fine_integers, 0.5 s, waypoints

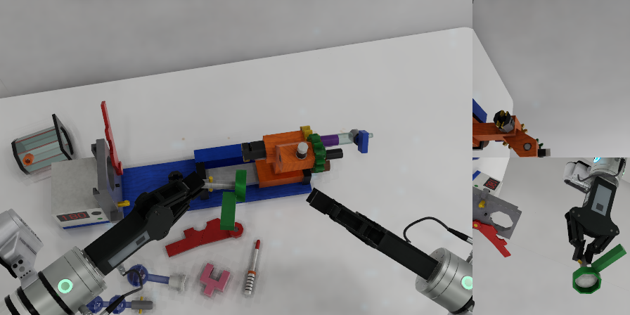R 317 -74 238, 62 77 18, -44 14 89, 47. L 358 66 239, 54 -84 0, -1 -1 100, 9. Camera 110 55 785, 45 -7 -89, -15 -99 0
31720,-7367,23805,1923,15977,16448,4726,35807,6602,23877,15257,4371,4577,950

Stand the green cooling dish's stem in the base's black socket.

31716,-7363,23783,1954,15993,16460,4738,35462,5759,23769,14712,4460,4604,0
